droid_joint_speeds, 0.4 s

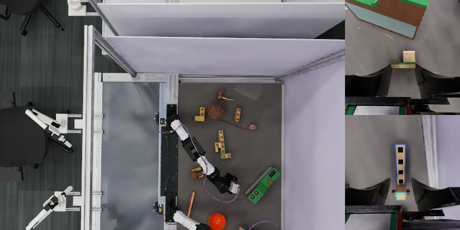R joints -15 134 114 -40 1 2, 528 -454 50, 48 -15 -87, -29 -96 0, 66. L joints -53 132 92 6 -29 -18, 419 -125 44, 82 -30 -50, -33 -94 1, 63. Camera 56 289 2009, -3 2 -100, 100 1 -3

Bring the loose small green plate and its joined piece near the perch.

[0.00, 0.00, -0.01, 0.01, 0.00, 0.00, 0.27, 0.00, 0.06, -0.04, 0.12, 0.00, 0.00, 0.75]
